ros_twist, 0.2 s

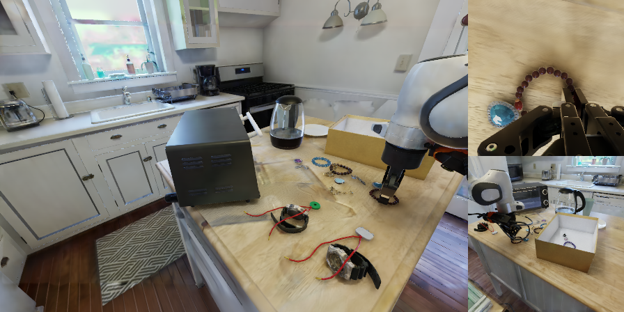R 367 -93 15, 0 0 -100, -15 99 0, 8. Camera 302 467 382, 71 -53 -47, -63 -78 -6

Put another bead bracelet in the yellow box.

twist: {linear: {x: -0.003, y: 0.005, z: 0.021}, angular: {x: -0.01, y: -0.07, z: 0.02}}
gripper: {position: 0.000}
